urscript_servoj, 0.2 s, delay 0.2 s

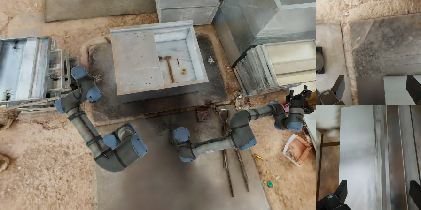R joints -171 -145 -47 18 145 101, 214 -1125 453, 90 -43 6, 10 6 -99, 88. L joints -60 -65 -105 -100 95 -60, 323 338 354, -5 7 -100, 100 -2 -5, 86. Camera -110 -13 1374, 30 -9 -95, -11 -99 5
servoj([-2.9922, -2.5274, -0.8159, 0.3174, 2.5391, 1.7549]) # right
rq_move(0) # right
servoj([-1.0459, -1.1399, -1.8356, -1.7419, 1.6590, -1.0394]) # left
rq_move(4) # left

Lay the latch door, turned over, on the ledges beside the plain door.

servoj([-2.9711, -2.6293, -0.7207, 0.3161, 2.5172, 1.7544]) # right
rq_move(86) # right
rq_move(3) # left
